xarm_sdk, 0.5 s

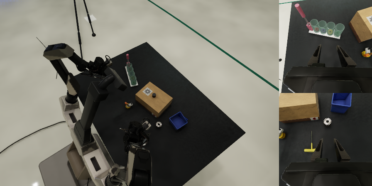R 262 -227 103, 73 11 -67, 11 -99 -4, 37. L 313 268 160, 80 -5 -60, -10 -99 -6, 53. Camera 47 -473 1038, 30 46 -84, 83 -56 -1
right.set_servo_cartesian([262.1, -226.8, 103.0, -176.7, -47.7, 3.8])
right.set_gripper_position(315)
left.set_servo_cartesian([313.4, 268.5, 160.1, -174.6, -53.2, -10.2])
left.set_gripper_position(447)

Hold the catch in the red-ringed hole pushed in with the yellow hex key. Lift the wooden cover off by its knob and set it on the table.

right.set_servo_cartesian([245.0, -176.5, 66.8, -179.0, -44.0, 7.6])
right.set_gripper_position(303)
left.set_servo_cartesian([340.2, 208.7, 152.4, -176.1, -53.0, -14.5])
left.set_gripper_position(441)
